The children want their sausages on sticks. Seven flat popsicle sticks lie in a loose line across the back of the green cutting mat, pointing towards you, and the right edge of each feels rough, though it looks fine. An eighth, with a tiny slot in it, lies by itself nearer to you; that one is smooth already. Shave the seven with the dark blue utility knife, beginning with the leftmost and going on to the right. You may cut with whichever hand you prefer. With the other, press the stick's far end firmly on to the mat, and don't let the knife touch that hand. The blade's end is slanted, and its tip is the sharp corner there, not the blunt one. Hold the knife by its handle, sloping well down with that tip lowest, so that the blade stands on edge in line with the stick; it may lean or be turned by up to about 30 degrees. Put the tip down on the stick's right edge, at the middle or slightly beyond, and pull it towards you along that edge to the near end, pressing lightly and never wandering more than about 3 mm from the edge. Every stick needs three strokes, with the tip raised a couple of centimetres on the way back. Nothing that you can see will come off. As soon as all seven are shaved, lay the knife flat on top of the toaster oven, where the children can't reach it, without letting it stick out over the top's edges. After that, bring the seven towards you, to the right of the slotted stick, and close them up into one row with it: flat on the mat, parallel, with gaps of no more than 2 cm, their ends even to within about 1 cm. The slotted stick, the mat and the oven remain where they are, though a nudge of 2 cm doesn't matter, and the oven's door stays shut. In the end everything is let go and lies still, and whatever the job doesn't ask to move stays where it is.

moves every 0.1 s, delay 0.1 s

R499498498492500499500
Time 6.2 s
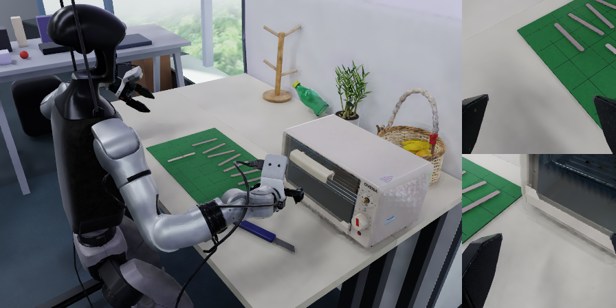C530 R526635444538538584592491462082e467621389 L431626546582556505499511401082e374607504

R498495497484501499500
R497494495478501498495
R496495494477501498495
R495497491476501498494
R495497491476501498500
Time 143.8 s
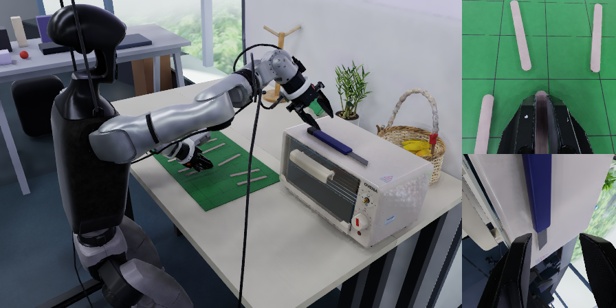C530 R549596451566575494570441540036e487572423 L482651491564566540553499415007e413634483

L500507501501500500514
L499504501501500501507
L498501502
L498499501
L499492501
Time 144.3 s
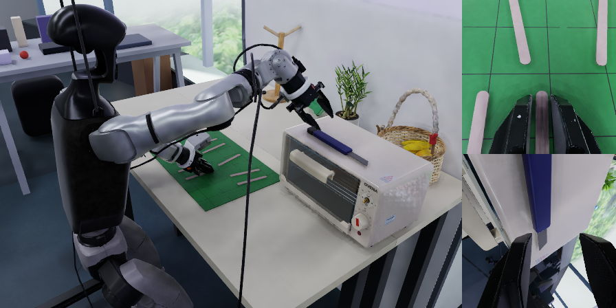C530 R549596451566575494570441540036e487572423 L482654491564565540553500415014e413634484

L499486501
L510484510499497499500
L519486521499494500500
L520491525499492501500
L520499526498492502505
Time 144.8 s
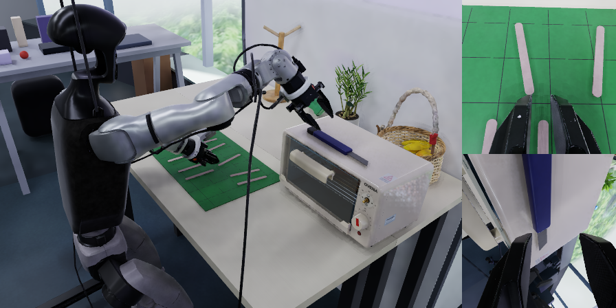C530 R549596451566575494570441540036e487572423 L486648494564564543555501417014e418633484

L521502527498492502505
L522503527498492501500
L513503522499493501500
L510505518500495501505
L510504516500495500505
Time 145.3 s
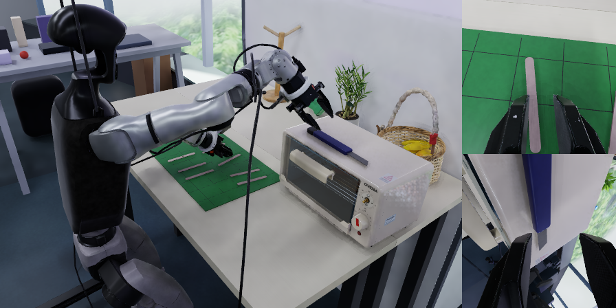C530 R549596451566575494570441540036e487572423 L495647503558566547563500422018e427628487

L510503517500495500500
L508503514500496500500
L507502512500497500500
L506501512501497499500
L506500511501497499500
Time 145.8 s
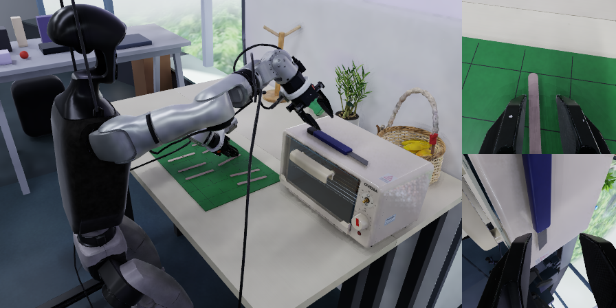C530 R549596451566575494570441540036e487572423 L499650508556567550567500425023e431625488

L506499511501497499500
L506499510
L505499508500498500500
L502498506
L501497505
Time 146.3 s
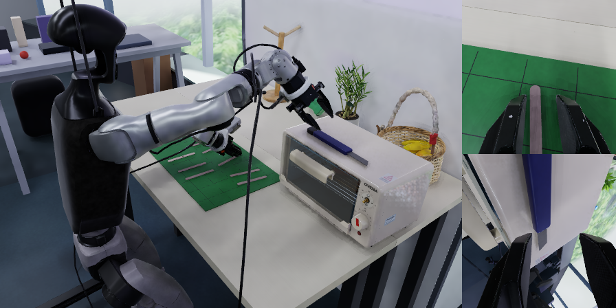C530 R549596451566575494570441540036e487572423 L501651510554567551568500427023e433624489

L501497504
L501497503
L501496503
L501497503
L501498502
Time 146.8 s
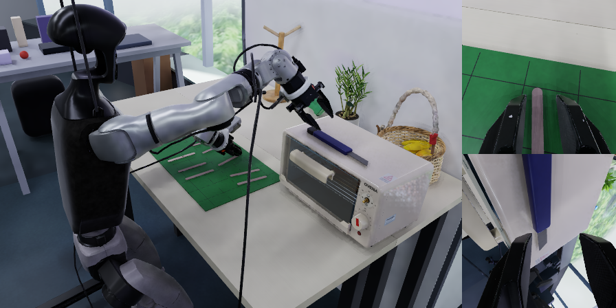C530 R549596451566575494570441540036e487572423 L501651511554567551569500427023e433623489

L500498501
L500499501
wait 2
R491498498507496501500 L500506501
R482496497514492502500 L499512501
R473499499520489503500 L499515502501499500494
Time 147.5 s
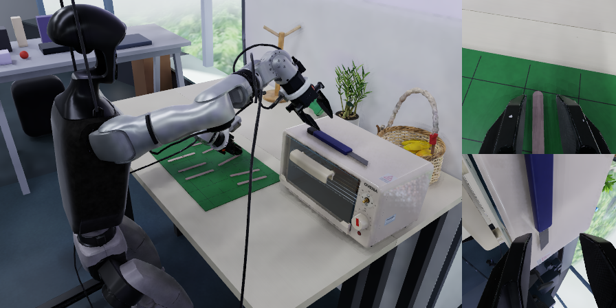C530 R548596450566575496571441539036e487572421 L502650511554566551569500428023e433623489

R468506508521488504500 L499515500501500500494
R466511511522488504500 L499510500500500500494
R467513511523490503500 L500507498
R468514512524492503500 L499505498
R467515515524493503500 L498505498
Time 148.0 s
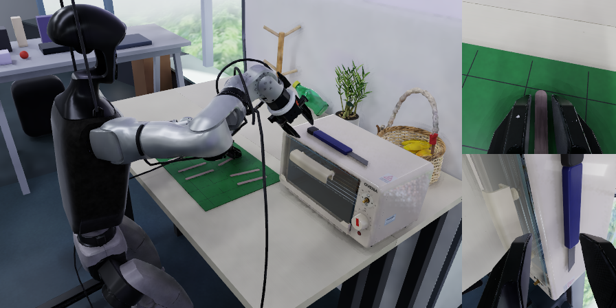C530 R536600449560574530569433527036e485575400 L502654512555565552570499428016e432624489

R469516516525495503500 L498505498500501502485
R471517515525498503500 L498505498500501502485
R473518517525500504500 L497504498500500502493
R475518517525503504500 L498504498500500502493
R478519519524506505500 L498502499500500502493
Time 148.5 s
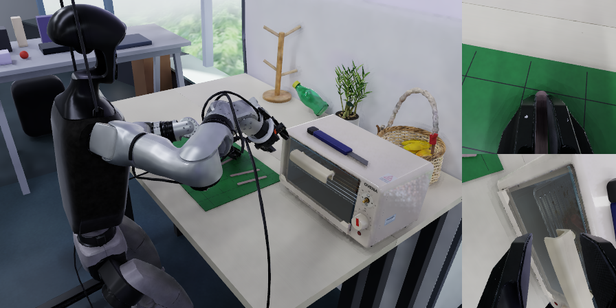C530 R524612454554564555574433505036e482584390 L502654512555565552569499428007e432624489

R481519520523508506500 L498500499
R485517519520509506500 L489490492499503501493
R489517516517510505500 L480481486499506500493
R492513513514509504500e501530508 L479475483499507498493
R495513512512509505500e500530510 L479474481500507496493
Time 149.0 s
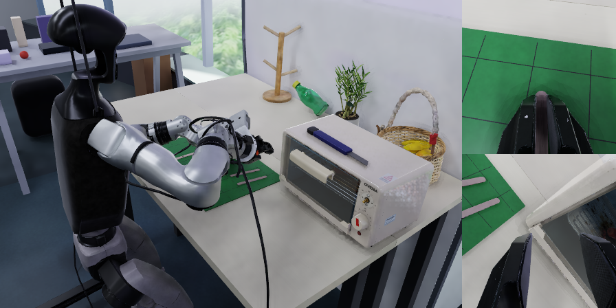C530 R517622462556552565579443477036e482594391 L496653509554567550566503425007e428626489

R498512511511510505500 L475481478499508496493
R499512511510511505500 L471486477499508497493
R499515510509512506496 L471490477500508497493
R499515510509513507500 L472495476500508496493
R501515508508513507500 L473499476500508496493
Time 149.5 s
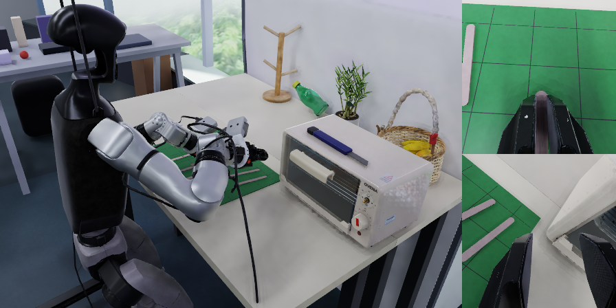C530 R515628467561547564578453460035e482606396 L485649501559567545559502419007e419632487

R501516511508514508500 L485497484499505497493
R503519513509516509500 L497493491499503497493
R503520515509518511500 L502495497
R505520513509520512500 L502496498
R507519511508520512494 L502496498
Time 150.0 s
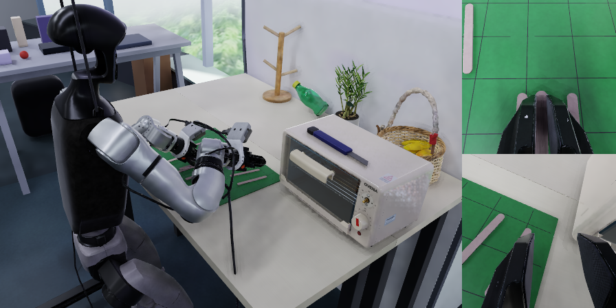C530 R515637475569548555571471436033e479617408 L477649496562566541554502416007e411634485

R507517511507519512494 L502496498
R505511506505513508500 L502497499
R505509506504512507500 L501498500
R505508506504512506500
R503509508504512507500
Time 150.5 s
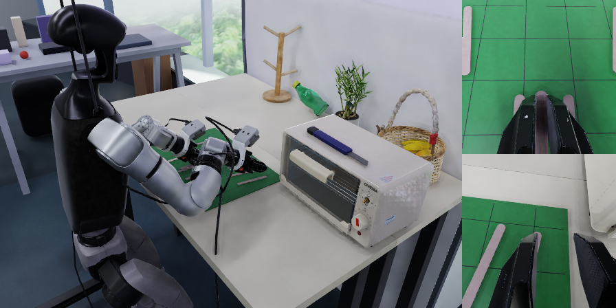C530 R517644480573555542557485419027e476622418 L478648496563566541554501416007e411634485

R503505504504508505500
R502504503503506504500 Le500501494
R501504503503506504500 Le500502494
R500505505503507505500
R500505505504507505500 L499501503
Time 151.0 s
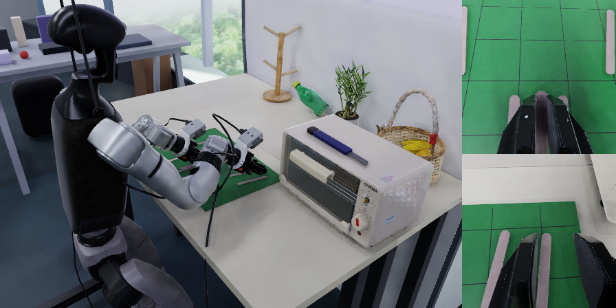C530 R518647481573559535548492413027e474622424 L478648495564566539553499415007e412634484

R501505504503507505500 L499501501
R500503503503505503500
R500500502502502501500
R498498503
R498498503
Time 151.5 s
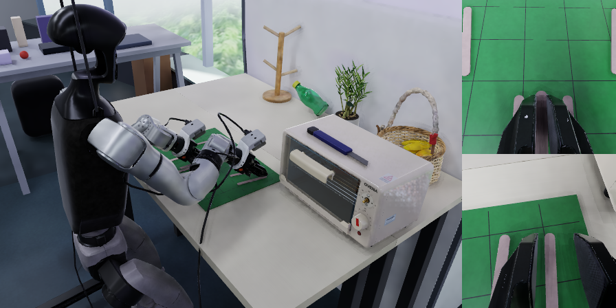C530 R519649482572563529540497409027e473622427 L478648496563566541554500416007e412634484

R498498503
R497497503
R497497503
R498499502
hold
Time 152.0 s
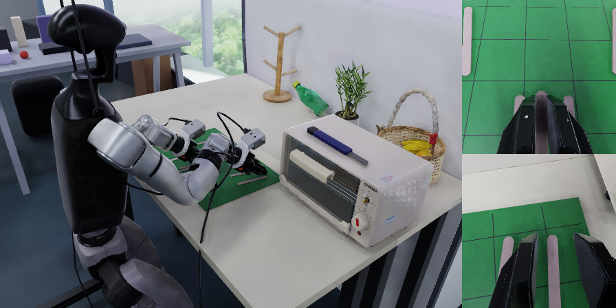C530 R519648483572562531541498409027e473622427 L478648496563566541554500416007e412634484

R499502500
hold
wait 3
R500508500500500500492 L501509499
R499517500500500500492 L502518500
R500518500500500500493 L502519500
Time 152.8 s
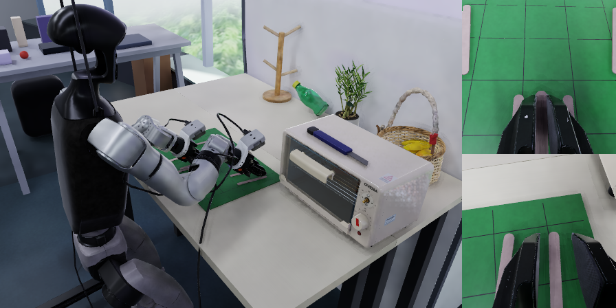C530 R518649483572562531541498409024e472623427 L478649496564566540554500416007e411634484

R502513500 L502513500
R502507500 L501506500501500499514
R501506498 L500503500501500500507
R500506497 L500500500
R499506497 L500499500
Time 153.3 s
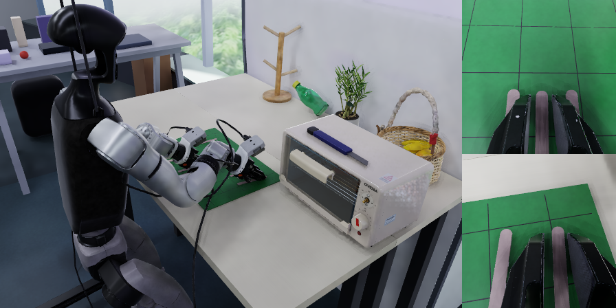C530 R519654483572561532540500409018e471624427 L478654496564566540554500416016e409635484

R499506498498499500482 L500492501
R499506498498499500482 L500486500
R498505498498499501493 L505483513499499499500
R498504498498499501493 L509485527499497500500
R498504498498500501493 L509490527499497500500
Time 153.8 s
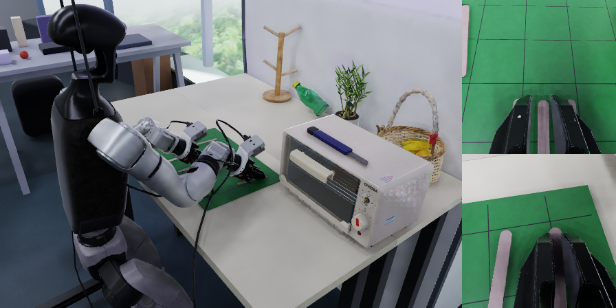C530 R519654484573560532541499409008e471624427 L480649498564565542555500416014e412634485

R499501498 L508497530499496501500
R499499498 L510499534499495501500
R499499498 L510499532499496501500
R490489498499498501493 L510500534499495500506
R480481499500497501493 L511501537499495500506
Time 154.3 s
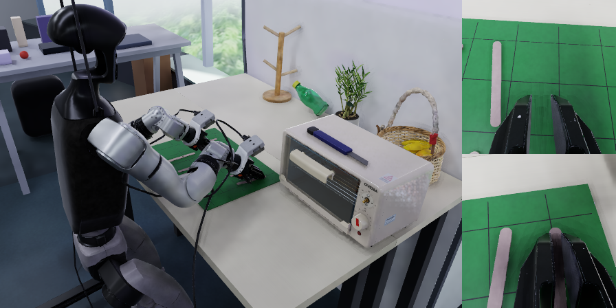C530 R518654483572561531542497409008e471624427 L484647511561566544559500419015e417630492

R479477501501496500493 L510500536500494500500
R475477502503497498493 L510504536500494500505
R468482502502496499493 L510507538500494499500
R472486501502497499493 L509506535501494499500
R470487504503496499493 L505503521501496500500
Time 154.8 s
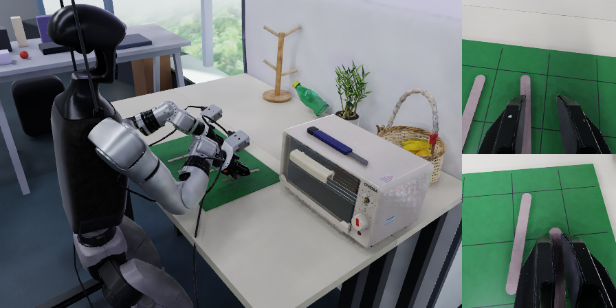C530 R507649482570563534547496412008e468627424 L489650525557567547564499423024e420626498

R470491502502497499493 L502499509
R470492502502497499493e480511502 L501496506
R481493503502498499493e483508503 L502495505
R487494502502499498493 L502495505
R492495499502500497493 L502494505
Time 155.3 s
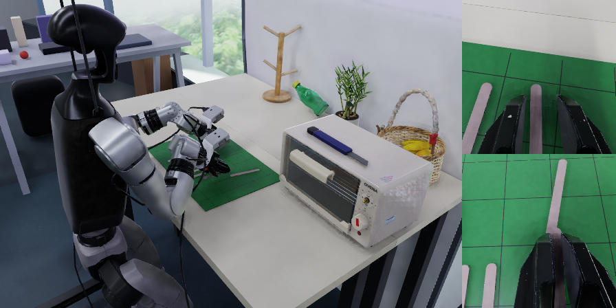C530 R494648483566564539552498415008e461631424 L489651528556567548566499425024e422624499

R488497500502499498493 L501495503
R489497501 L500497502
R491496502e487504502 L500498501
R492496502502500498493e485504503
R493496501
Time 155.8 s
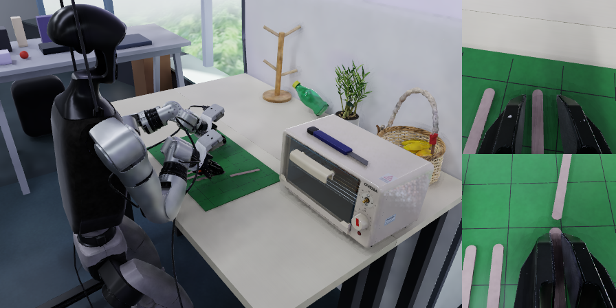C530 R489649482566564540553498415008e457632424 L490650528556567549566500425024e422624499

R496496500
R494496502502499498493
R496496503
R498495502e494501502
R500496501e495501502
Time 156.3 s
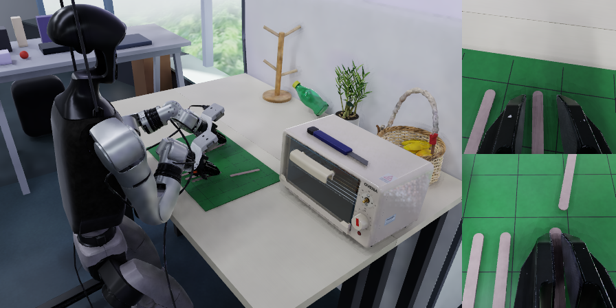C530 R486650482566563541554497416008e454634424 L490650529556566549566500425024e422624499

R501495501
R502495501
R501495502
R501496502
R500497501
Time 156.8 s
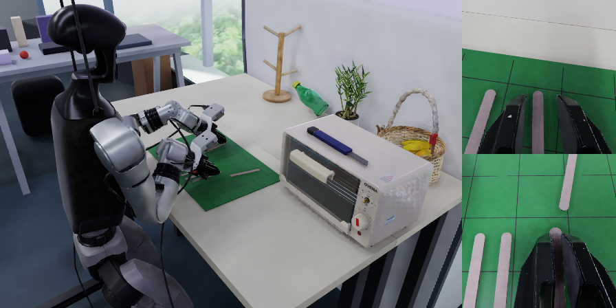C530 R487649482567562541554497416008e453634424 L490650529556566549566500425024e422624499

R499498501
hold
hold
hold
R501508501 L500506501500500500496
R502516501 L500512502
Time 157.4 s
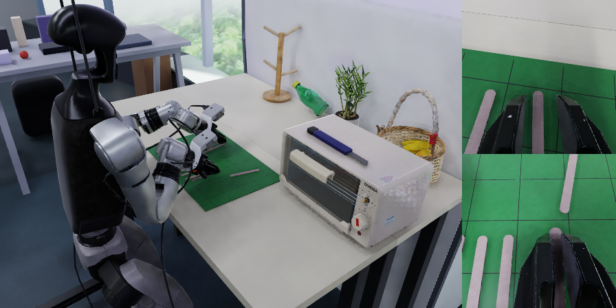C530 R487649483567561542554498416008e453634424 L490650529556566549566500425023e422624499

R502518500 L499515502500500500494
R502515498 L498516501
R501508499499500501514 L499511500
R501505498499500501507 L499507500
R500502498 L499506499
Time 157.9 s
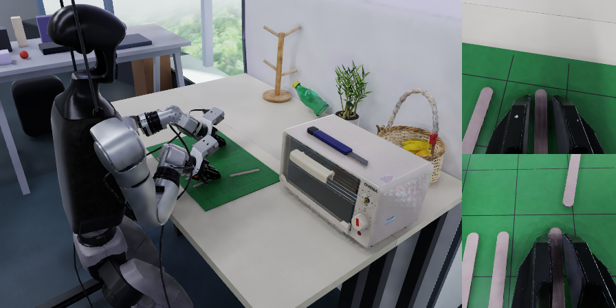C530 R487653483567561542554498416013e453634422 L490654529557566550566499425017e421624499

R500500499 L498505499
R500493499 L498505499500501501483
R500487499e493500508 L498505498500501501483
R513485504500503501500e499496516 L497505499500500502493
R527487508499507500500 L497504499500500502493
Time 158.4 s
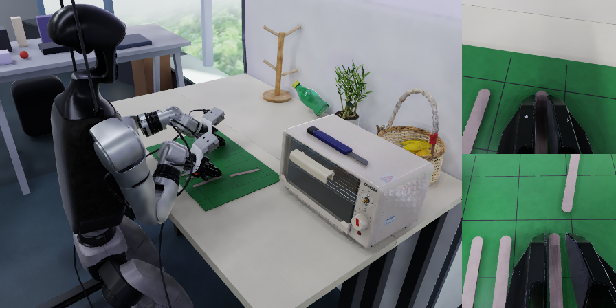C530 R487650484567561542554499416015e453633424 L490654529558565549566499425008e421625499

R533493506498508499500 L498504499500500502493
R534499507498508501504 L498502499
R537502508499508501500 L498501499
R535503509499508501500 L498500499
R535508509499509502506 L494491492499502500493
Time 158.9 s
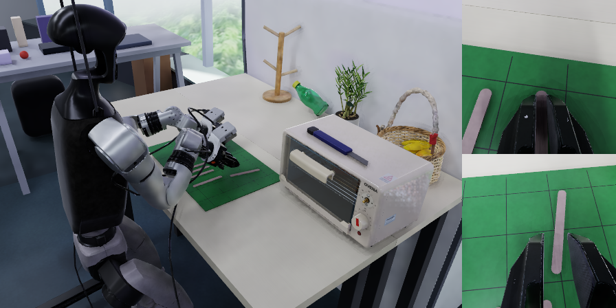C530 R501646488571561535545498411018e459629433 L490654529557565550566500425008e421625499

R537512509499509502506 L489482485499503500493
R534512508499508501500 L490478483499504499493
R521510502499506501500 L490476478499505496493
R509505499500503500500 L486480472499506496493
R503501500 L488484475499505496493
